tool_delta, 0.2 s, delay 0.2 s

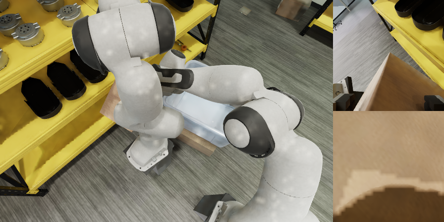R -87 824 467, -48 85 -22, 84 52 18, 76. L -224 772 572, -35 78 -52, -25 46 85, 76. Camera 1377, 0 91 42, 100 0 0

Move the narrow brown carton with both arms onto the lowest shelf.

R523534581510498495499 L461521598513502493499
